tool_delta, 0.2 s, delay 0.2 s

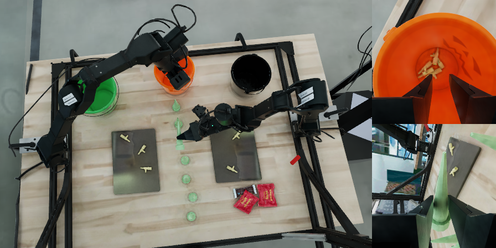R -30 932 197, -93 26 -27, 18 94 28, 17. L -56 919 447, 24 95 17, 58 0 -82, 20. Camera 1035, -1 97 25, 100 1 0

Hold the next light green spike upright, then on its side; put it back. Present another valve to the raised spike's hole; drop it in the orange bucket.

R499501501500499529483 L501500491499502500501
